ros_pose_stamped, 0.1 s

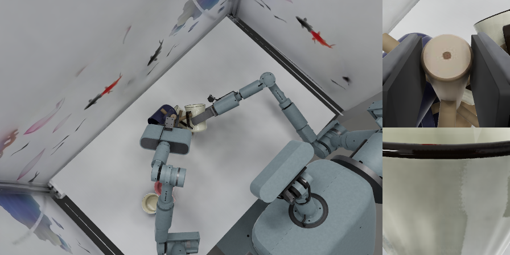R 480 -56 214, 33 89 -31, 19 -39 -90, 77. L 525 20 305, 40 -57 -72, -81 -58 1, 25. Camera 277 179 1443, 15 -16 -98, -71 -70 0
right_pose: {position: {x: 0.4797, y: -0.0564, z: 0.2143}, orientation: {x: -0.810, y: 0.014, z: -0.193, w: 0.554}}
right_gripper: {position: 0.0768}
left_pose: {position: {x: 0.5246, y: 0.0203, z: 0.3051}, orientation: {x: 0.825, y: -0.421, z: 0.334, w: 0.175}}
left_gripper: {position: 0.0245}

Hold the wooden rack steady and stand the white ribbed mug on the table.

right_pose: {position: {x: 0.4760, y: -0.0663, z: 0.2195}, orientation: {x: -0.809, y: 0.020, z: -0.198, w: 0.553}}
right_gripper: {position: 0.0701}
left_pose: {position: {x: 0.5245, y: 0.0203, z: 0.3051}, orientation: {x: 0.825, y: -0.421, z: 0.334, w: 0.174}}
left_gripper: {position: 0.0189}
